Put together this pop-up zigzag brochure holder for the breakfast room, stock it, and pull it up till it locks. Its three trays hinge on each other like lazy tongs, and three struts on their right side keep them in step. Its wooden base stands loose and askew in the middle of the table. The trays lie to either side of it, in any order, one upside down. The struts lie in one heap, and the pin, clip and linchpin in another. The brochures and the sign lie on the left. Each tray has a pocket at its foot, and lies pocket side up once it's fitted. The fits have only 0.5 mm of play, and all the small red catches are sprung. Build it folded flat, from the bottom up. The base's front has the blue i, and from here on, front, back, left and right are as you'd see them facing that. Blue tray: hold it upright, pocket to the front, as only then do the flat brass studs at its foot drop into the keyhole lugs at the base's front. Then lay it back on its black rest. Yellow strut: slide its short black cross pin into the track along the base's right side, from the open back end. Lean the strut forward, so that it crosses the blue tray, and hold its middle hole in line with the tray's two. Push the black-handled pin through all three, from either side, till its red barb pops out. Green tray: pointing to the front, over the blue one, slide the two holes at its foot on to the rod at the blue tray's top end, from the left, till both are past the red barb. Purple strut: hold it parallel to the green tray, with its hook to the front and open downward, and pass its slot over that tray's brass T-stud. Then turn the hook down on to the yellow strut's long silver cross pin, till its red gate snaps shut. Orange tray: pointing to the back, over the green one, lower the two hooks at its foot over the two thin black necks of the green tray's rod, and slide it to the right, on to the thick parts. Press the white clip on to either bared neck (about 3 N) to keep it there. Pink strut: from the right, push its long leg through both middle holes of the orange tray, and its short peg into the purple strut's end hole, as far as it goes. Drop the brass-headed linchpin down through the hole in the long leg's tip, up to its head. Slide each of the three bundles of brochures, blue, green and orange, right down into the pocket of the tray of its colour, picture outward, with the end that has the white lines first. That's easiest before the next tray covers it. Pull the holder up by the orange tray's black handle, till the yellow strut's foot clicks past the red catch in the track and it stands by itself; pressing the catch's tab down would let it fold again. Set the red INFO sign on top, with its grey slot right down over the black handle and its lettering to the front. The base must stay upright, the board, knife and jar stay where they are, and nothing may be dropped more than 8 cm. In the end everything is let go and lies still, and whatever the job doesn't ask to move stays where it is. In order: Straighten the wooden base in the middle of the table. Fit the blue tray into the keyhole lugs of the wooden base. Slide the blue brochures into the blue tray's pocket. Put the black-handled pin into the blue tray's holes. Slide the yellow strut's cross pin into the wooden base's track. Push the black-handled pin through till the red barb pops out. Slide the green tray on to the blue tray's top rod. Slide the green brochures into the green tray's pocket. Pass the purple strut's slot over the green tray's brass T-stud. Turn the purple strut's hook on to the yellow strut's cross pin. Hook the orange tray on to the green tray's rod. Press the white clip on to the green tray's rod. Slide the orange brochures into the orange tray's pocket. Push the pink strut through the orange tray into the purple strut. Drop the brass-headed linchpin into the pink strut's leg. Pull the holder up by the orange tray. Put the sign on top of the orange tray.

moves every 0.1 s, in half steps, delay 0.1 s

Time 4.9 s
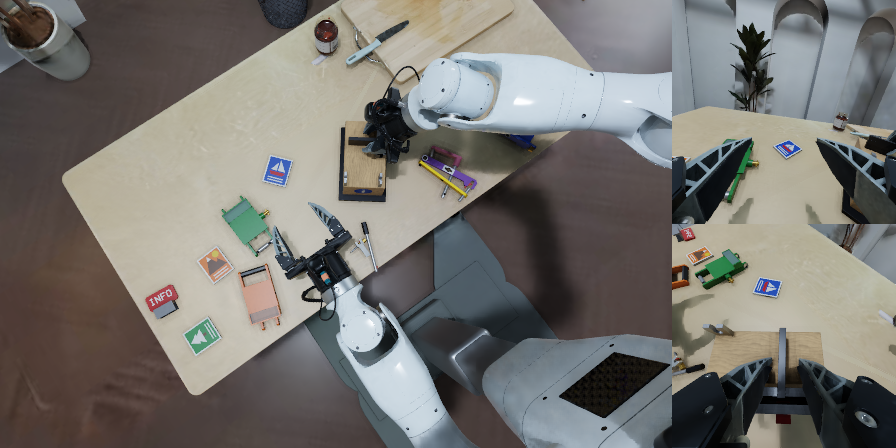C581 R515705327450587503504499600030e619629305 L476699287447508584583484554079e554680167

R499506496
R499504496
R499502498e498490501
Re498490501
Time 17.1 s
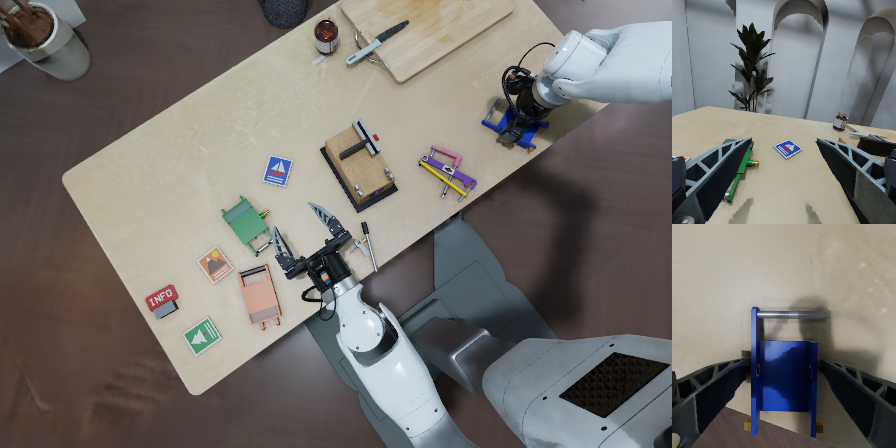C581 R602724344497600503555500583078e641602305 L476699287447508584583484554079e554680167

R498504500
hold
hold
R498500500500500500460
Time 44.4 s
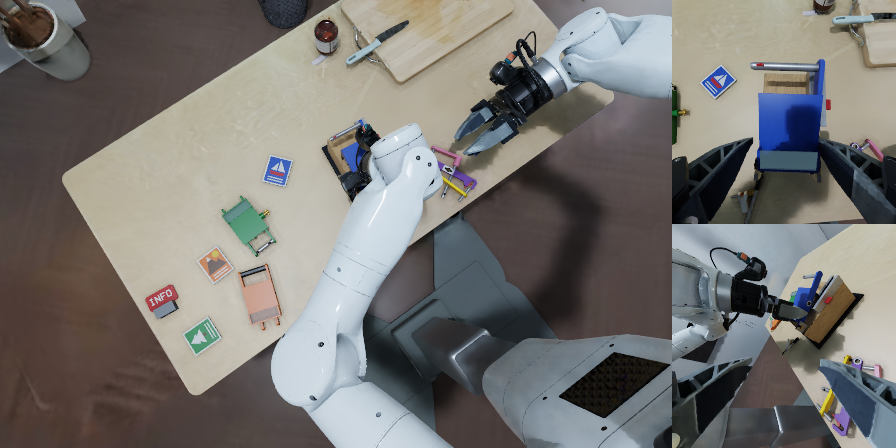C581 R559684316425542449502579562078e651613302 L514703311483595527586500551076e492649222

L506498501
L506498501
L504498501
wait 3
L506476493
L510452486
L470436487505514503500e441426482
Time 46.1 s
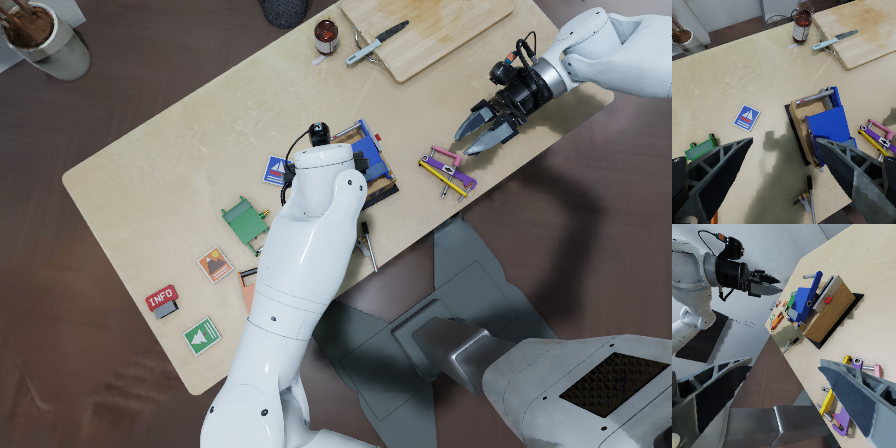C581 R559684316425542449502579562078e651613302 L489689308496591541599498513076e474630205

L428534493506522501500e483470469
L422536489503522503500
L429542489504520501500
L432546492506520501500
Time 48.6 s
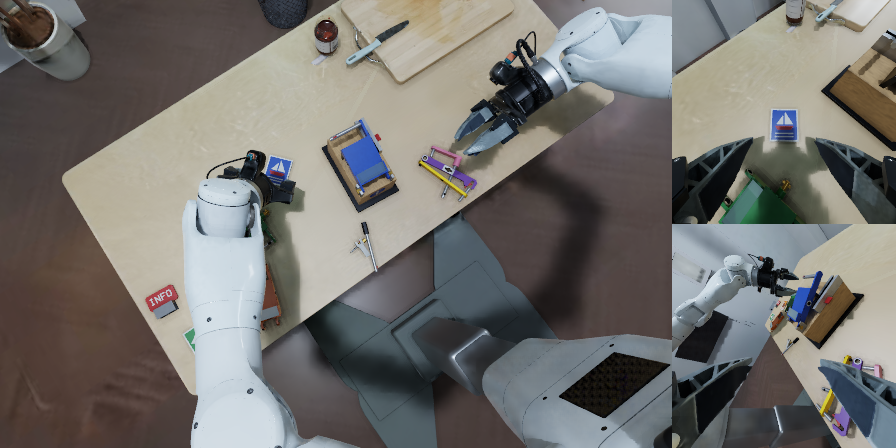C581 R559684316425542449502579562078e651613302 L463710309513586549597500475076e473625206

hold
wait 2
L502516509
L506530518500502500500
L511544523
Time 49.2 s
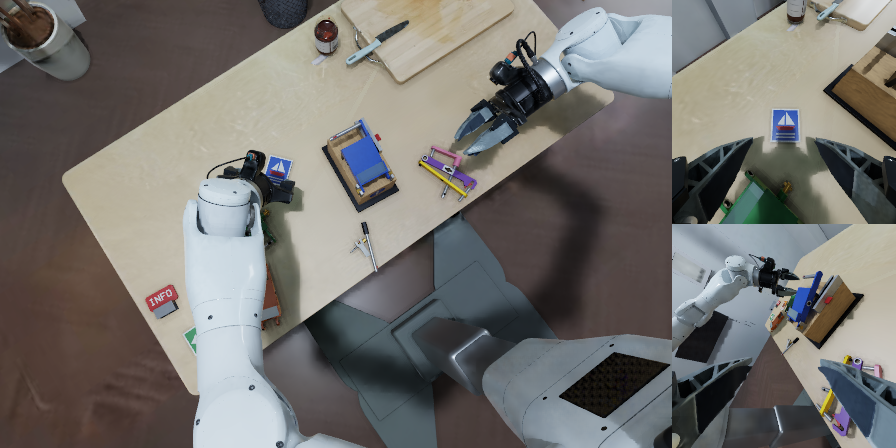C581 R559684316425542449502579562078e651613302 L463712310512586549597500475076e474626208

L509542523
L508538518
L507528514
L506524510
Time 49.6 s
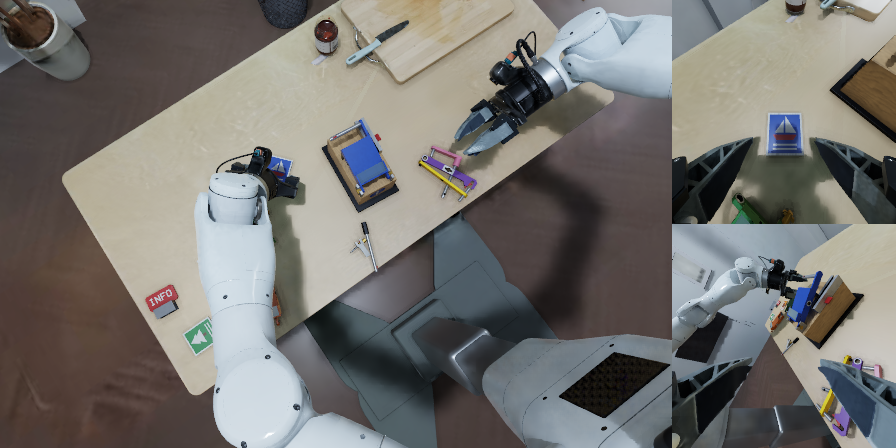C581 R559684316425542449502579562078e651613302 L464720315513586549597500475076e478630215

L504520509
L502516507
L504514507
L503510505
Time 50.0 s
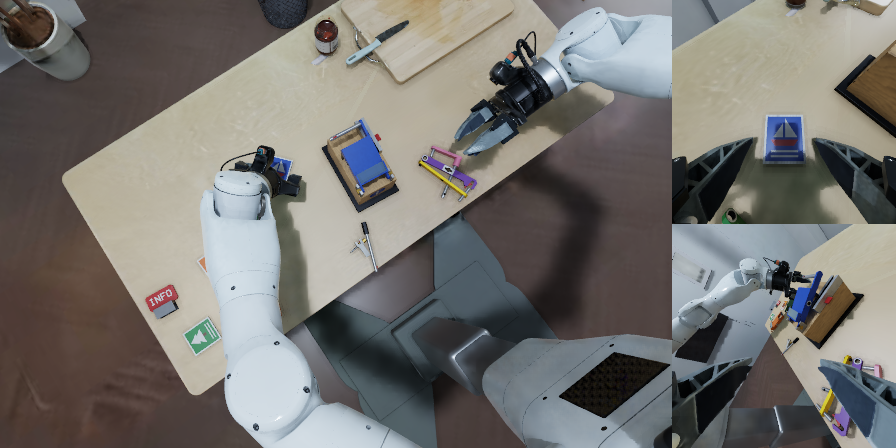C581 R559684316425542449502579562078e651613302 L465723316513586549597500475076e480632218

L503510505
L502512507
L502512507
L503506503
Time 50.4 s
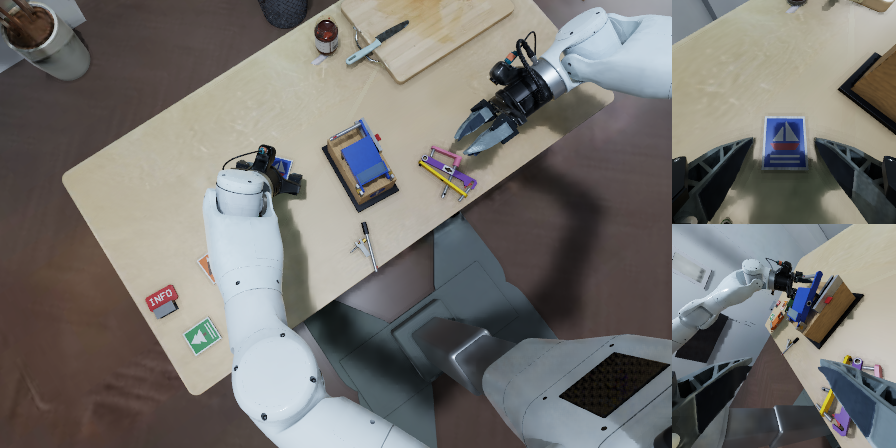C581 R559684316425542449502579562078e651613302 L465725318513586549597500474076e482634219

hold
hold
hold
L500500500502502500460
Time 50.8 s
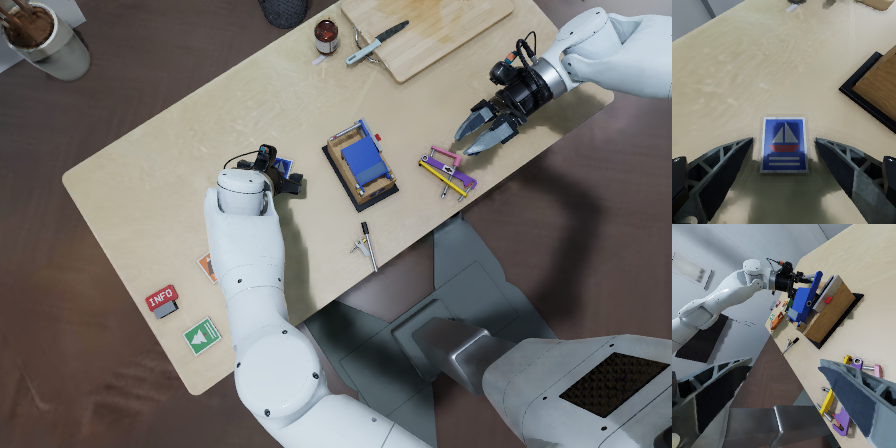C581 R559684316425542449502579562078e651613302 L465725318513586549597500474076e482634220

L500500500502500500460
L500502498500500500460
L500502498500500500460
L500500500500500500460
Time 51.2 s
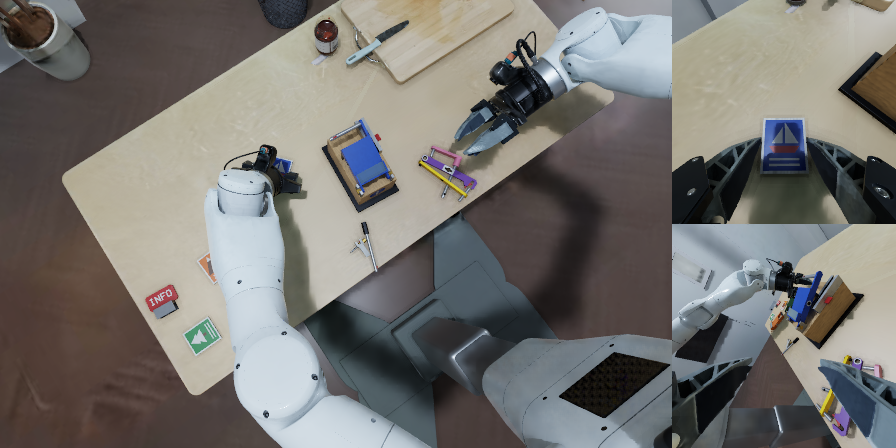C581 R559684316425542449502579562078e651613302 L465725318513586549597500474055e482634220

L500500500500500500460
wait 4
L500476500
L500450500
L507412496508486502490
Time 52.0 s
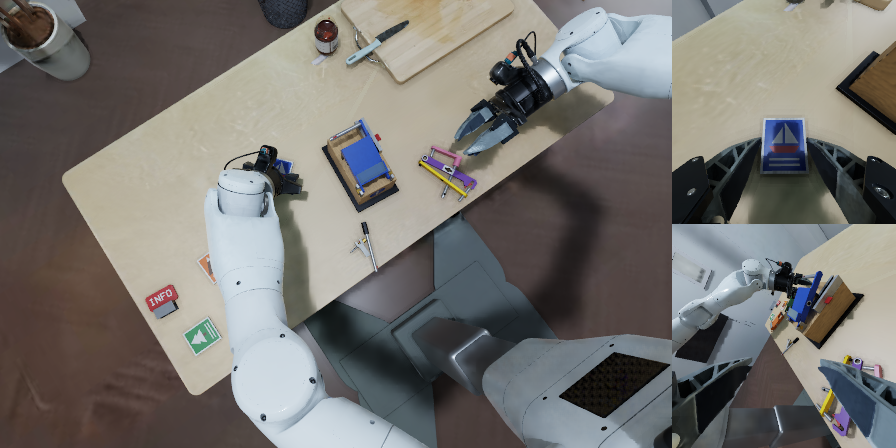C581 R559684316425542449502579562078e651613302 L466722317513587548597500474055e479632215

L515392489514472501490
L537390476518470500490
L548396470518468502490
L575418479516468500490
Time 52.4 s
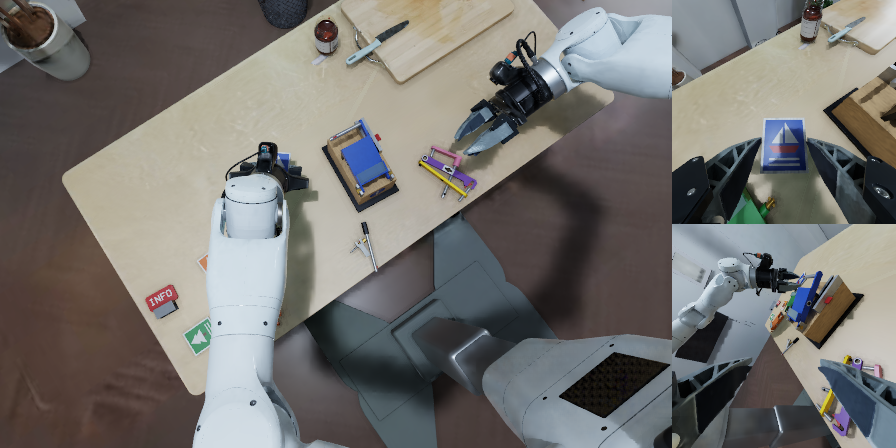C581 R559684316425542449502579562078e651613302 L469702312497582558600504498055e473629202

L592432495516468500490
L595458508515474499490
L587474515513478499490
L580484517510480500490
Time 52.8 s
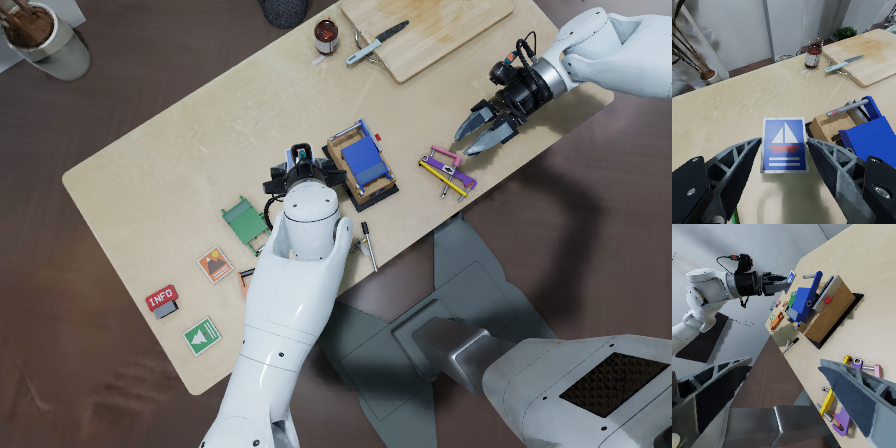C581 R559684316425542449502579562078e651613302 L485693313483575563598505521055e473633198

L579486521510480500490
L581490524513480499490
L577492523511480498490
L552496513506488499490
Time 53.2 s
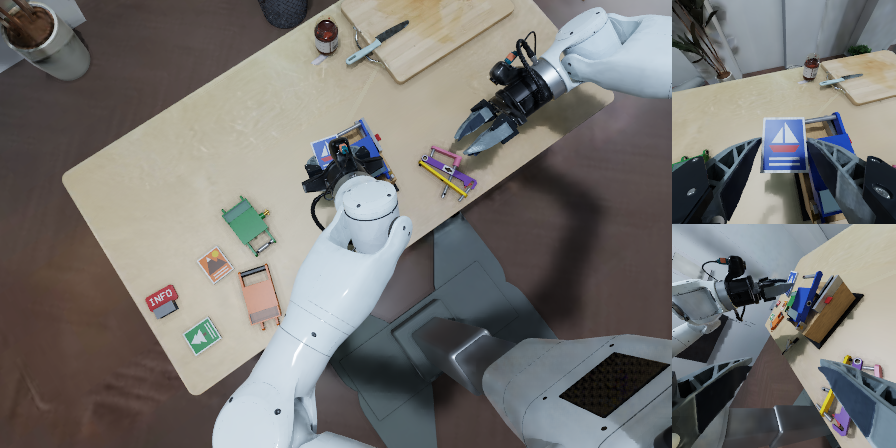C581 R559684316425542449502579562078e651613302 L497691316472571565593504535055e477638205

L542496512504492499490
L535498510506488499490
L540502512506490499490
L533504508504492499490
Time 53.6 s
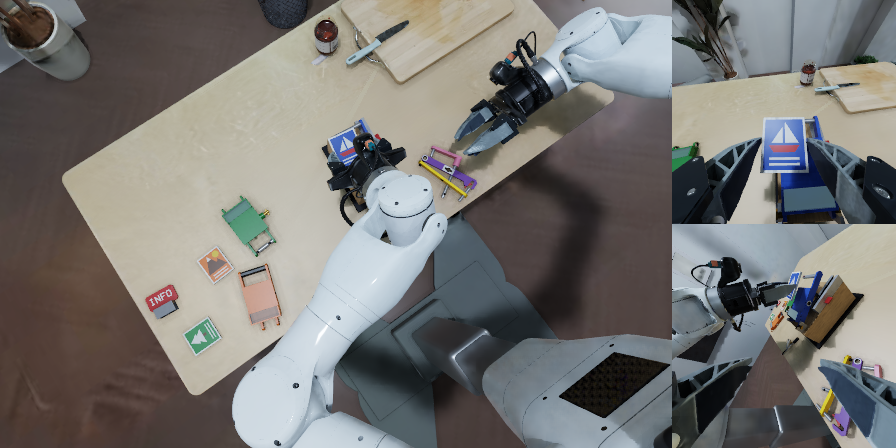C581 R559684316425542449502579562078e651613302 L506690319466568566590502544055e482643212

L523502508502494499490
L513506505
L507512504
L506516501500498500490
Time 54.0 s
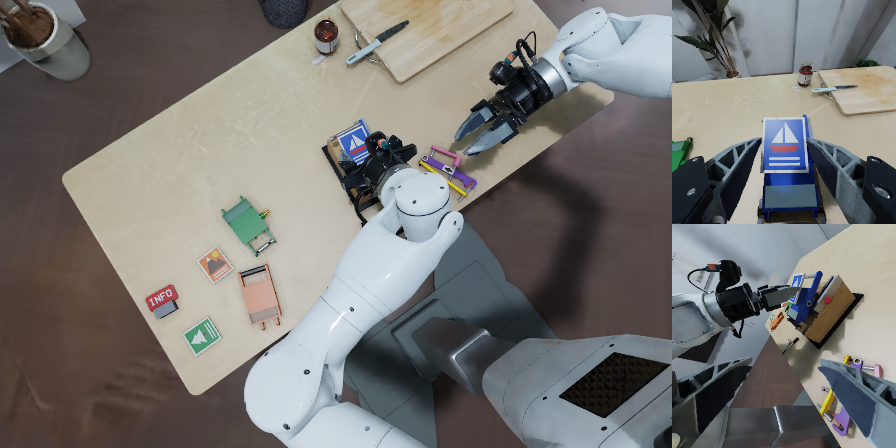C581 R559684316425542449502579562078e651613302 L509691319465567566589501546055e484645214

L508514502
L506514501500496500490
L504510501
L504506501
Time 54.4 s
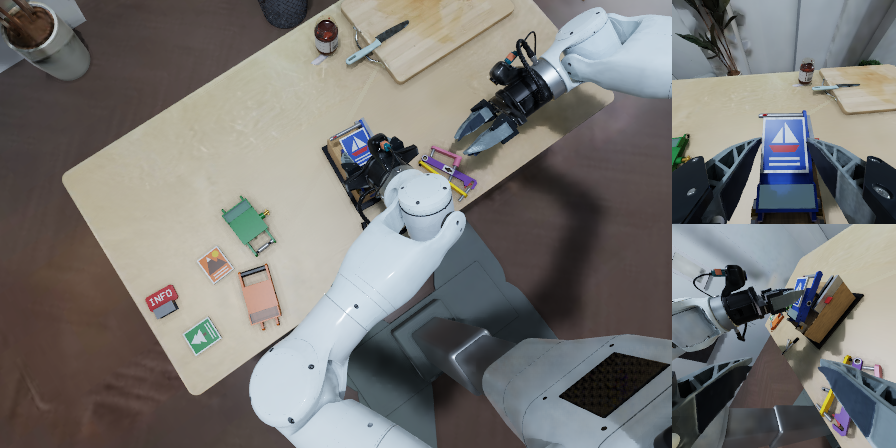C581 R559684316425542449502579562078e651613302 L510694320464567565588501548055e485646215

Le497490503
Le495490503
L498496501
L498498501
